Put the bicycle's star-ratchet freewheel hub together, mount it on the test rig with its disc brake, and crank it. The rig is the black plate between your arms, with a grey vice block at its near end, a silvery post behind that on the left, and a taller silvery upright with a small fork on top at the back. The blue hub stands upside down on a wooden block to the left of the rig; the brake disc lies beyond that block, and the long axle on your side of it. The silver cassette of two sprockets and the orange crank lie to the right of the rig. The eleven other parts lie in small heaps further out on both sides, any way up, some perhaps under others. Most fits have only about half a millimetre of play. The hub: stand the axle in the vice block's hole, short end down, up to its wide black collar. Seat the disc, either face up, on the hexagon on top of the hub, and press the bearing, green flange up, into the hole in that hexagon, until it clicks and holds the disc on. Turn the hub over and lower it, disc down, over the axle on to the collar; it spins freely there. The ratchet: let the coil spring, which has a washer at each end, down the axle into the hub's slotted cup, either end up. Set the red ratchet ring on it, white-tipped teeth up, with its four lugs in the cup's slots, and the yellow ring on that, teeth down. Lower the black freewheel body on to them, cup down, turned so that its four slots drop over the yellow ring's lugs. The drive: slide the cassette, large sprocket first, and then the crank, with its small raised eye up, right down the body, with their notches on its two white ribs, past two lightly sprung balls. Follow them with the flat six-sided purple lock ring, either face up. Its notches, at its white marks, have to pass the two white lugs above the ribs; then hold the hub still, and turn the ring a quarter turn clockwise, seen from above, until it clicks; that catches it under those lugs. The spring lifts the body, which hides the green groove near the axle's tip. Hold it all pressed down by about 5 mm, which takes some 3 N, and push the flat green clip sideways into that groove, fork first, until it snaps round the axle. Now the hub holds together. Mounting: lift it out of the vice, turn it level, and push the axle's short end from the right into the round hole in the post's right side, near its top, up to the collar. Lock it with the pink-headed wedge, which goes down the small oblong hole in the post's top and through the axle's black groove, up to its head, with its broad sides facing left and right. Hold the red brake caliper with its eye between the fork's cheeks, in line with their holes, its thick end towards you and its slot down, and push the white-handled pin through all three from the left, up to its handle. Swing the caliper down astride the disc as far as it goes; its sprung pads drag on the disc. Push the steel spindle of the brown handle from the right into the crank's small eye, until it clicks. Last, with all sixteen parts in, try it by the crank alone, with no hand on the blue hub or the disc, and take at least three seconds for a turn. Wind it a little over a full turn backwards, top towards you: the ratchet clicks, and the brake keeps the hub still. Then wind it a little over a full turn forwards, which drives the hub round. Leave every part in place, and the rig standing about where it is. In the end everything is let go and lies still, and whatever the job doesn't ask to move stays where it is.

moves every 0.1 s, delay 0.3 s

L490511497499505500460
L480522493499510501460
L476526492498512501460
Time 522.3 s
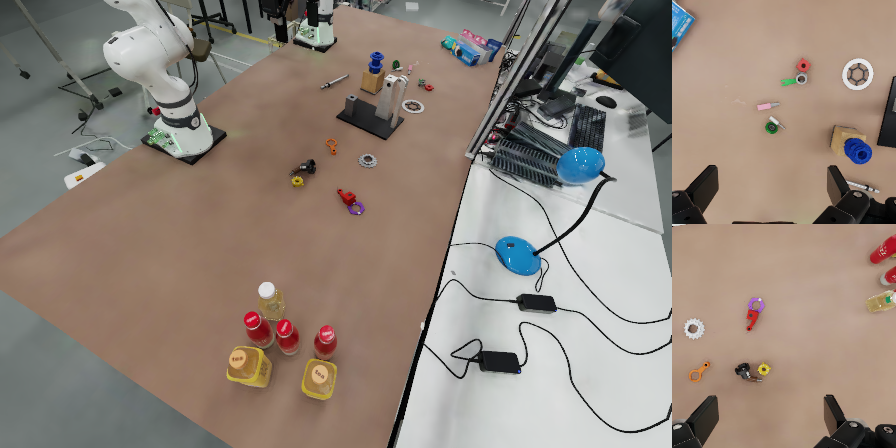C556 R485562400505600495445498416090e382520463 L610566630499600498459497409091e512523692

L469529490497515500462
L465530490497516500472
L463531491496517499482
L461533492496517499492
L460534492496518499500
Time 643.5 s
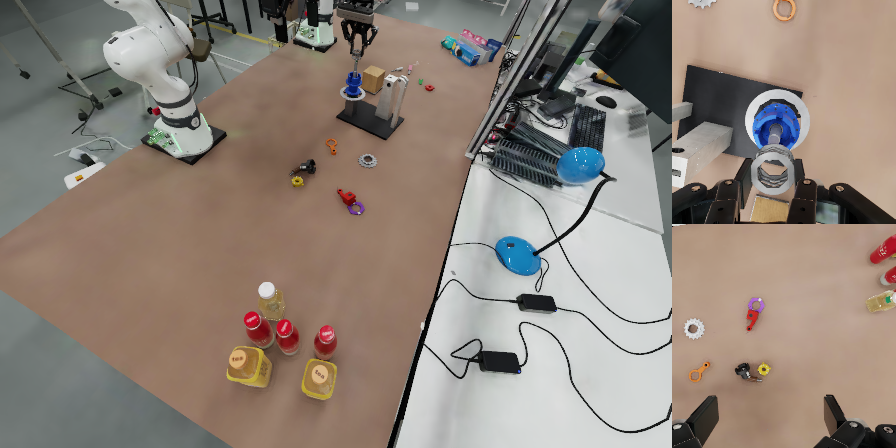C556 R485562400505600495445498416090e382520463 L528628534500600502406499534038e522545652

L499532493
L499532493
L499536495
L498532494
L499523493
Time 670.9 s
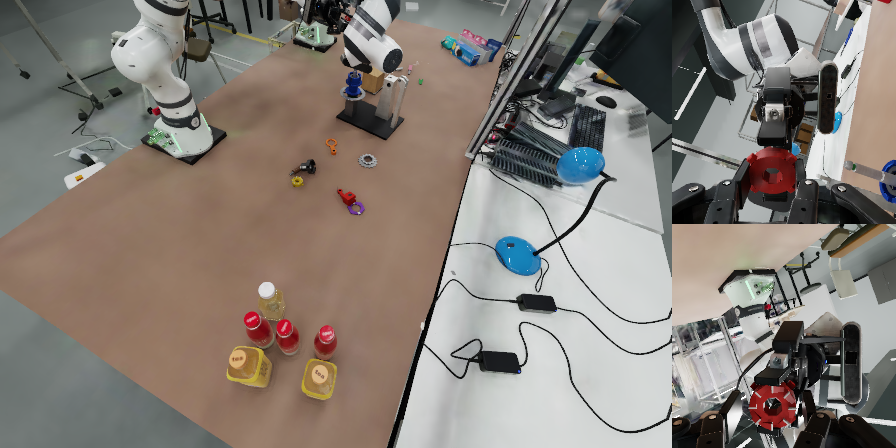C556 R518607549468509594410468472051e435547463 L519607546556500417472594481040e491522684

R500499499500500500460
R500499499500500500460
hold
hold
hold
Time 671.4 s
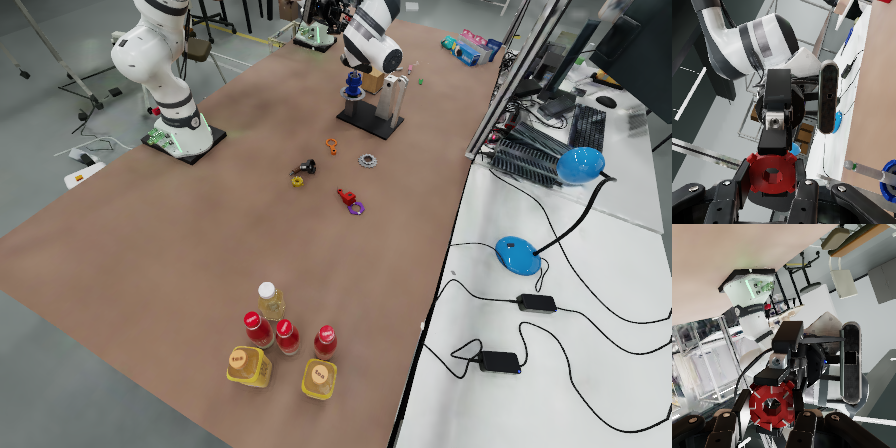C556 R518606549468509594410468472040e435547463 L520607546556500417472594481040e491522684

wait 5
L500500500500500501514
L500500500500500501514
L500500500500500501514
L500500501500500501508
R498500502
R497501503
R498501503
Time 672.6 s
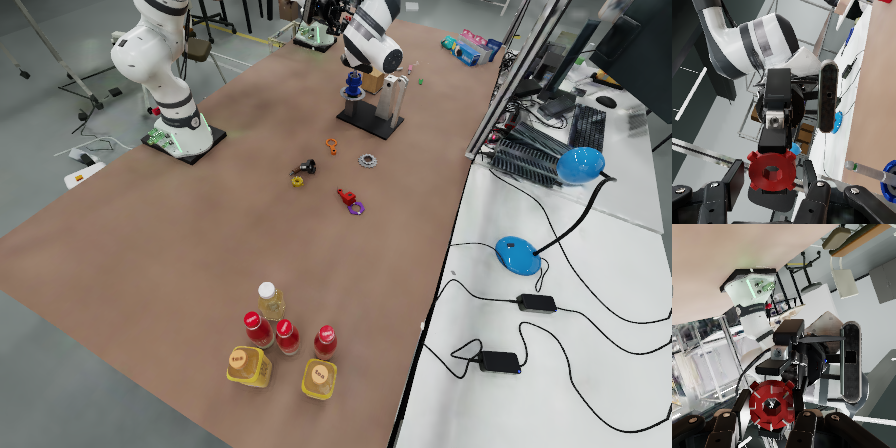C556 R518606548468509594409468473040e435547463 L520607546556500417472594481054e491522684

R499501502
hold
hold
hold
L492500513
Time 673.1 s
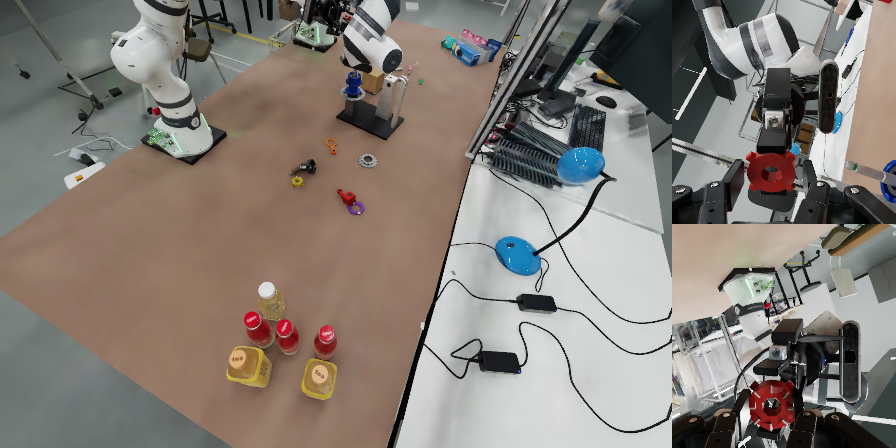C556 R518606548468509594410468472040e435547463 L520607546556500417472594481054e490522684

L483500525
L478500533
R502504497493499497490 L491501539499500504500
R504506494487499493490 L508502542499501509500
R504506494486499493490 L516501534499500508500
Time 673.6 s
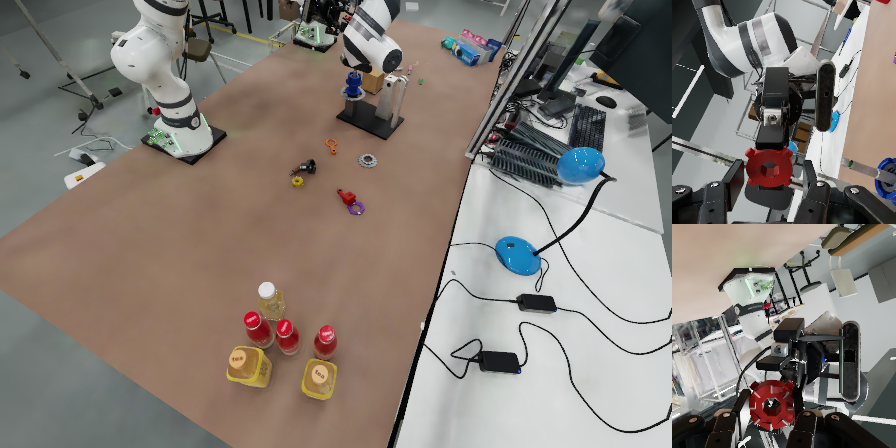C556 R518606548468509594410468472040e435547463 L518608548556502417470594482054e489521686

R507505494484500492490 L528501531500500510500
R508505494483500492490 L533503527500501512500
R510508493482501492490 L539506527500501515500
R509507495486501494490 L531505521500500511500
R509507494486501494490 L532506520500500512500
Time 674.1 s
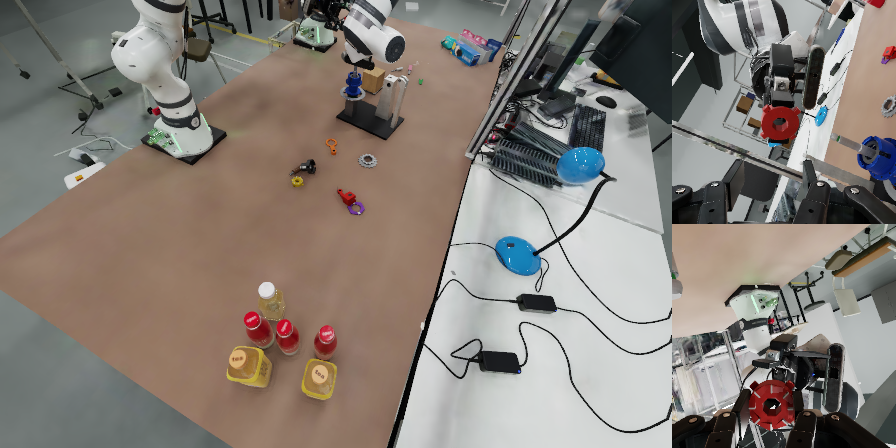C556 R517607547467521592408471474040e432544464 L520610560555508417460590482054e481521697

R509508493484501494490 L532508520500500513500
R510510492482500493490 L538511523501500516500
R509506495486501495490 L530508518501500511500
R510505494485500494490 L531509518501499512500
R511507492483500493490 L531509518501499513500
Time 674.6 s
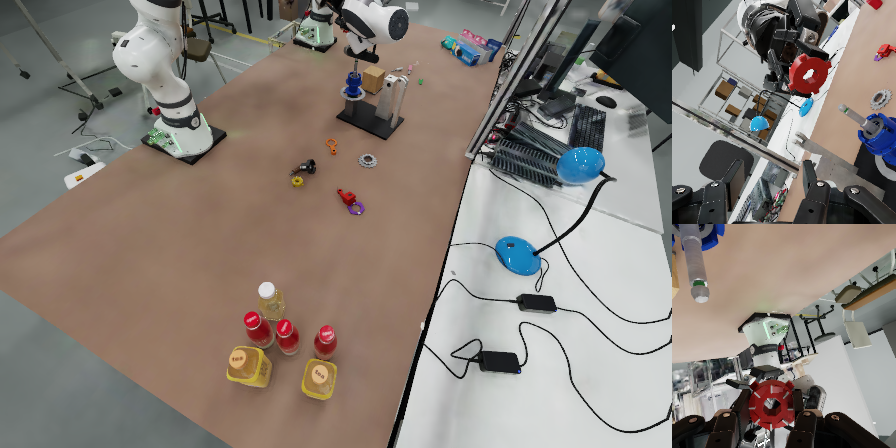C556 R519609544469538587406475478040e429541467 L533612567553519417444581483054e480521703

R512508492483500493490 L529509516501500513500
R513508492481500491490 L526506512501500510500
R513508491478500490490 L520505507500500508500
R514509489476500489490 L515505504500500508500
R513507489476500489490 L514505503501500508500e532498507
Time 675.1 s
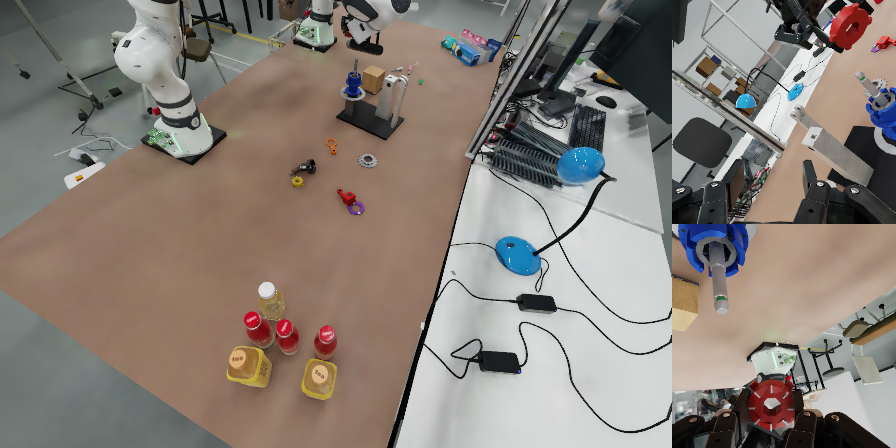C556 R520611542472555579404479480040e426538469 L545615575550528418431571482054e482520706

R513506490477500490490 L513506503501501507500
R513507490478500490490 L513507501502502507500
R514508490479500490490 L514510501503502506500
R514508490479499490490 L515510501503502505500
R513508490480499491490 L516509502503502505500
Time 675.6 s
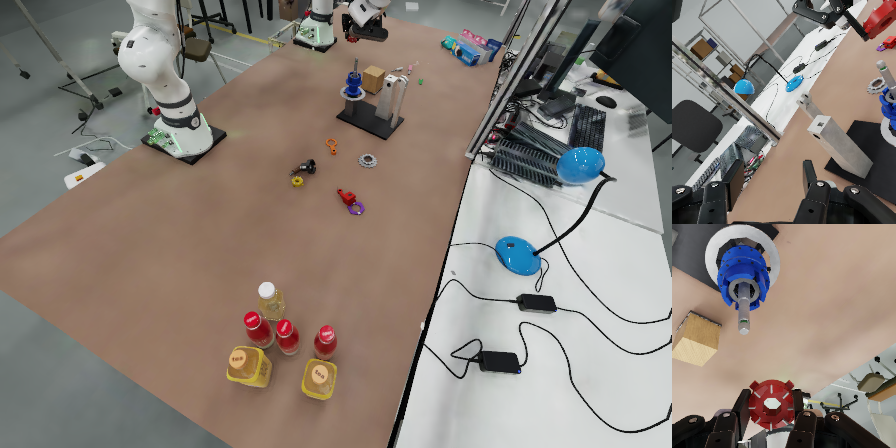C556 R522614539479577560402487483040e421535473 L552615579549533420424562479054e489520710

R513507491480499491490 L517507503503502505500
R513507492481499491490 L520505506503501506500
R514507492481499491490 L524504509503501507500
R513506494483499492490 L528503511503500508500e536512516
R512505495485500493490 L529503511502500508500
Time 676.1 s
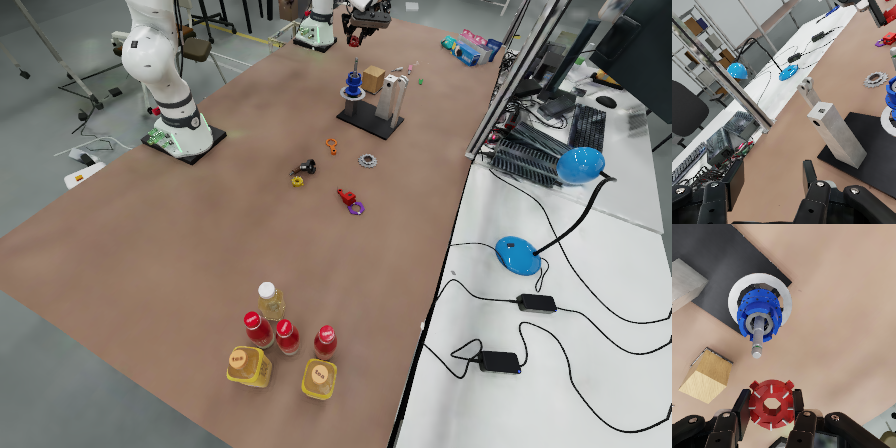C556 R524617535486592538402493482040e419533477 L559619582546540421418553479054e505522715

R512504496488500494490 L527502509502500507500
R511503497491500495490 L521500505502501504500
R511504497489500494490 L513499500
R512505496487499493490 L507498496501502498500e517508506
R511507498485499493490 L504498494501502497500e518508507
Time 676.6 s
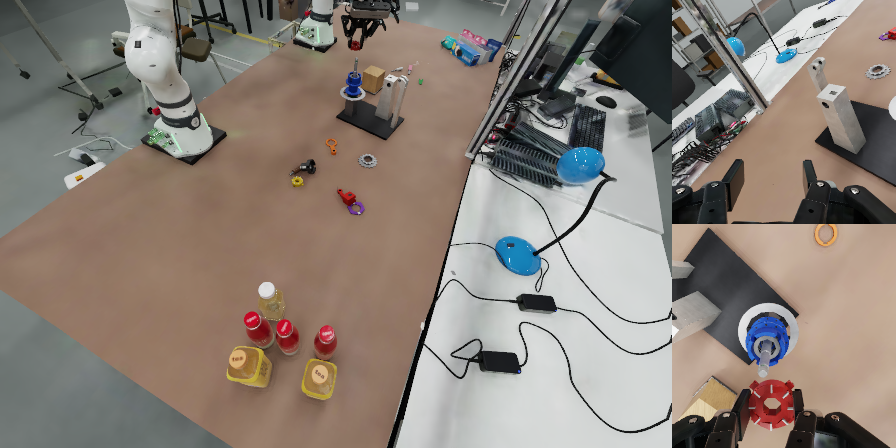C556 R525619533492598519402496481040e417533480 L568621588543548423412541477054e516525721

R510509500485499493490 L504498494501502496500
R510510501489499494490 L506497495501502496500
R510513502493500496490 L507497496501501496500
R510515501497500497490 L506497496500500496500e516510510
R510516500 L505498496e517511512
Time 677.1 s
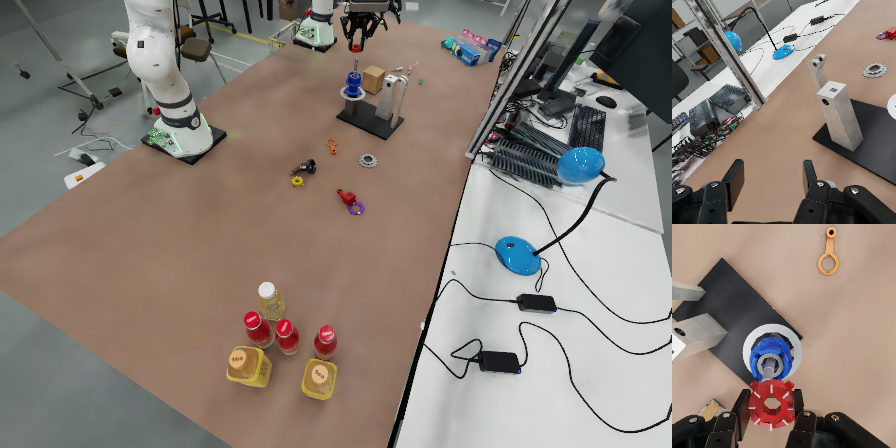C556 R526621531498600504402499479040e417533483 L569622589541550423411539478054e521527724

R509515500 L502499498
R508512501
R508509502 L499500502
R508506502 L498502502
R508505502 L498503501
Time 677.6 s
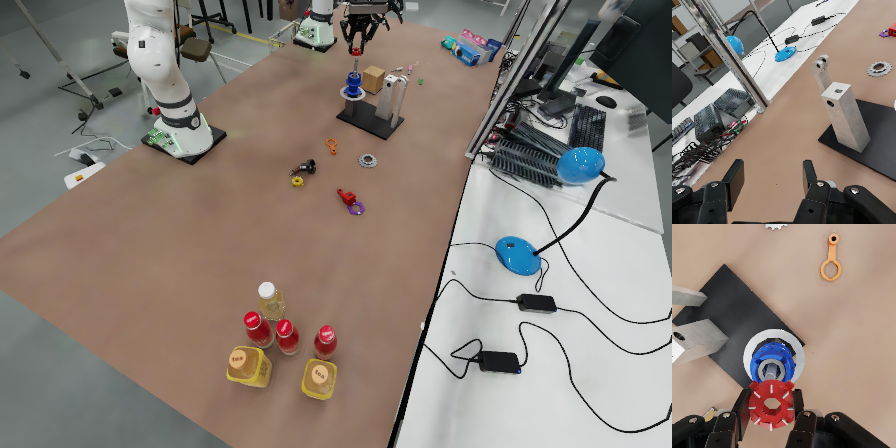C556 R526624531499600501402499479040e417534484 L571621587542549423412542479054e525530726

R508505502 L499503501
R508505502
R507505502
R505504502
R503502502
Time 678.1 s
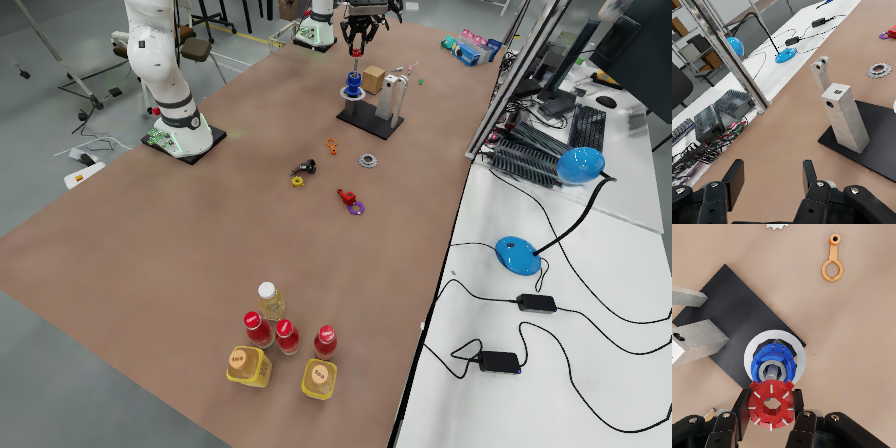C556 R527624531500600500402500479040e417534484 L570621588542548423412542478054e526531728

R502500501
R502498501
R502498501
R501498500
hold
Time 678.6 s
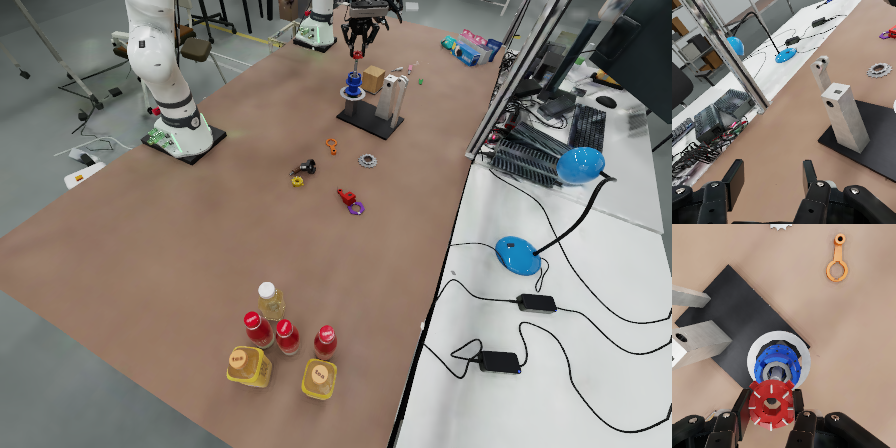C556 R528626531501600500402501479040e418535484 L570621588542548423412542478054e526531728

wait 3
R499503501499501501490
R499506502
R499506502
R499504501
hold
hold
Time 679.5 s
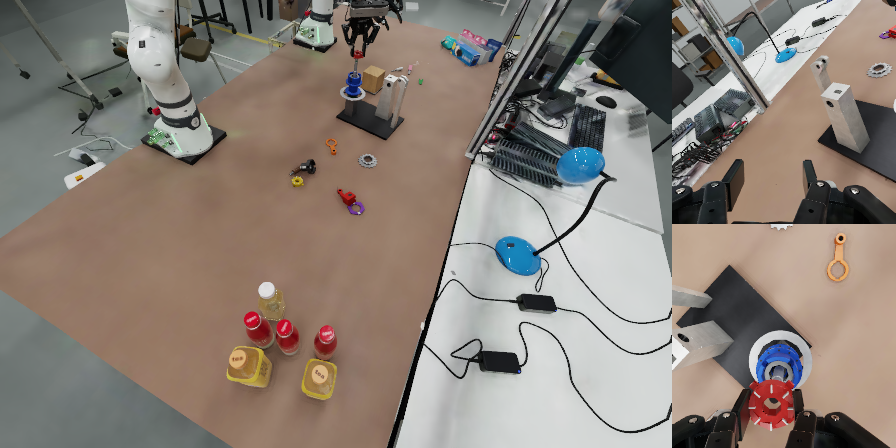C556 R528626531501600499402501480040e418535484 L570621588542548423412542478054e526531728

R499501500
R499503500
R499506500
R499507500
R499511500
R499513500
R500516500
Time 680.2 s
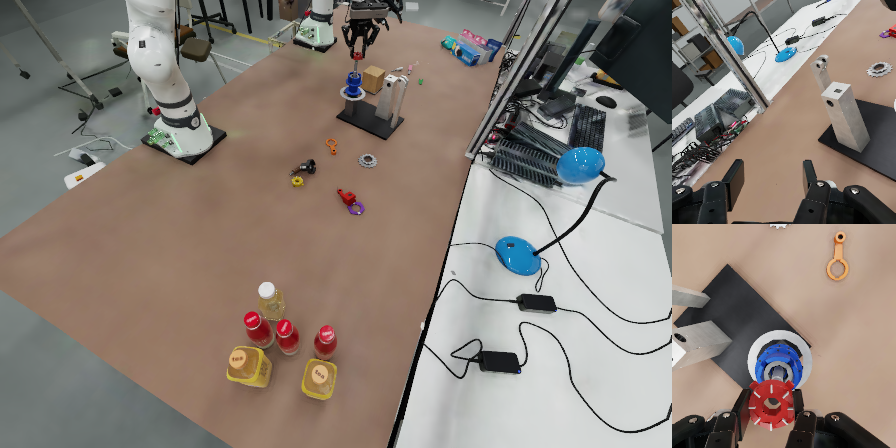C556 R528628532501600499402501480040e419535485 L570621588542548423412542478054e526531727

R500518500
R500520500
R499521499
R498521499
R498521499
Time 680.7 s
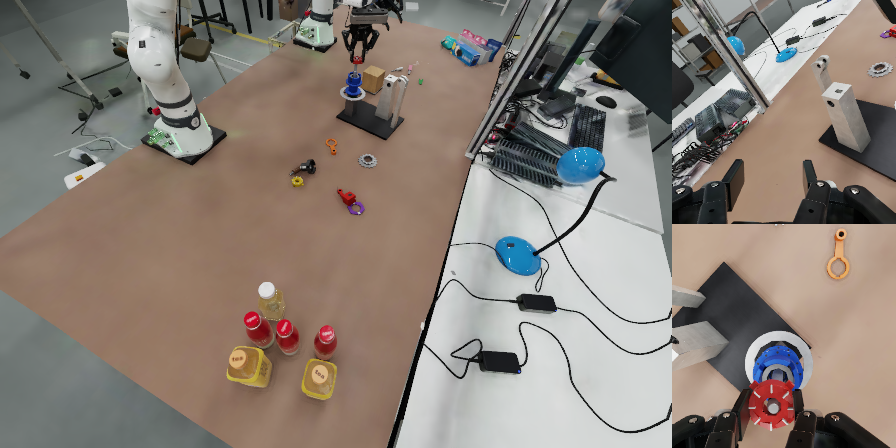C556 R529632532500600499402499480040e421537485 L571621588542548423412542478054e526531727

R498520499
R498518499
R497515498
R498513498
R498512498
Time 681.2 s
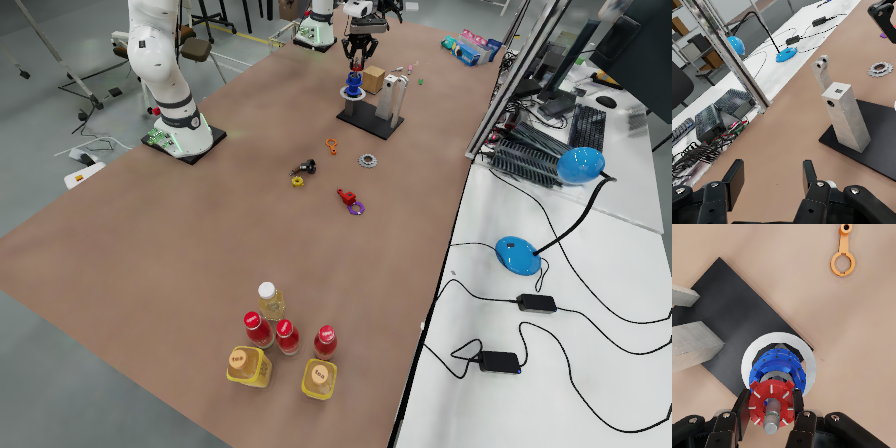C556 R529639532499600499402499480040e423538486 L571621588542548423412542478054e526531727

R499510498
R499507499
R499505499
R499503499
R499506499
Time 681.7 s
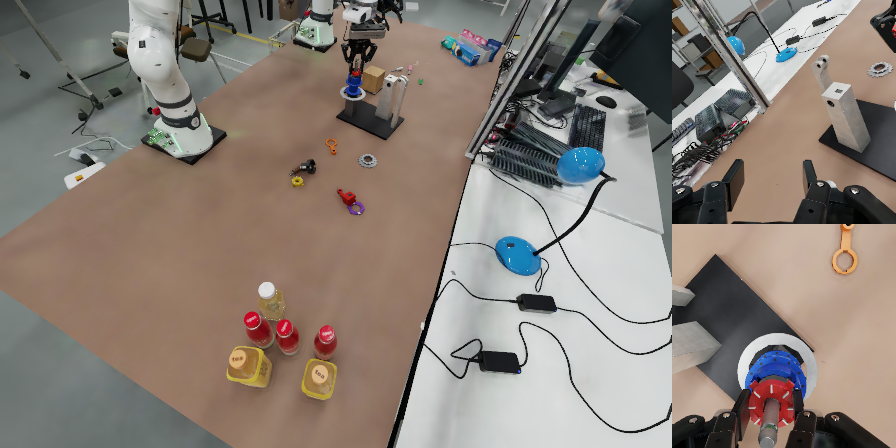C556 R529642532499600498402499480040e423539486 L571621588542548423412542478054e526531727

R499509499
R499509498
R499507498
R499505499
R499503499
